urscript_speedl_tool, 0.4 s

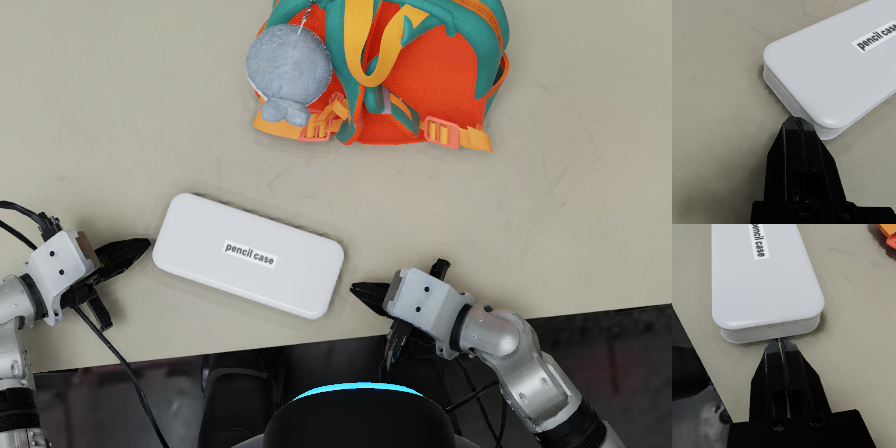R 27 879 76, -82 45 34, 39 1 92, 0. L -215 886 126, 75 45 48, 55 -1 -84, 0. Camera 914, 0 99 17, 100 0 0

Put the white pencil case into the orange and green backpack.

speedl(in_tool([0.000, 0.000, 0.000, 0.00, 0.00, 0.00]), a=5) # right
rq_move(255) # right
speedl(in_tool([0.010, -0.018, 0.023, -0.03, -0.01, 0.00]), a=5) # left
rq_move(255) # left
